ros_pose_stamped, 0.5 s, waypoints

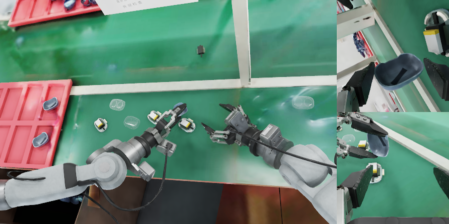R 485 -74 74, 57 74 -35, 79 -61 -1, 80. L 504 25 57, 78 -47 -41, -19 44 -88, 63. Camera 145 -196 846, 39 29 -87, 12 -96 -27
right_pose: {position: {x: 0.4850, y: -0.0743, z: 0.0736}, orientation: {x: -0.738, y: -0.358, z: -0.513, w: 0.254}}
right_gripper: {position: 0.0796}
left_pose: {position: {x: 0.5036, y: 0.0245, z: 0.0572}, orientation: {x: -0.309, y: 0.779, z: -0.433, w: 0.332}}
left_gripper: {position: 0.0627}

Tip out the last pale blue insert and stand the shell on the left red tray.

right_pose: {position: {x: 0.4720, y: -0.0888, z: 0.0997}, orientation: {x: -0.736, y: -0.364, z: -0.511, w: 0.254}}
right_gripper: {position: 0.0792}
left_pose: {position: {x: 0.5063, y: 0.0347, z: 0.0706}, orientation: {x: -0.561, y: 0.618, z: -0.522, w: 0.178}}
left_gripper: {position: 0.0433}
